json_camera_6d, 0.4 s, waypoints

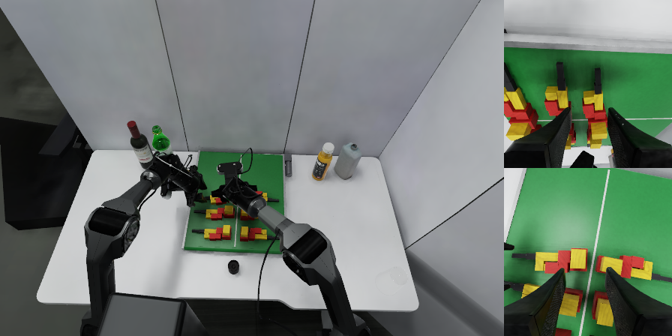R -61 80 1040, -8 8 99, 99 -12 9, 43. L -171 91 1056, 36 47 81, -2 -86 51, 42. Camera 1027, 3 -57 -82
{"right": {"position": [-0.061, 0.080, 1.040], "rotation": [-0.128, -0.989, 0.068, 0.989, -0.122, 0.089], "gripper": 0.043}, "left": {"position": [-0.171, 0.091, 1.056], "rotation": [-0.935, 0.196, 0.297, -0.020, -0.862, 0.506], "gripper": 0.042}}

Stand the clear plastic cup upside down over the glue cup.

{"right": {"position": [0.050, 0.126, 0.998], "rotation": [-0.536, -0.820, 0.200, 0.835, -0.550, -0.019], "gripper": 0.083}, "left": {"position": [-0.201, 0.120, 0.981], "rotation": [-0.766, -0.510, 0.391, 0.616, -0.758, 0.216], "gripper": 0.043}}
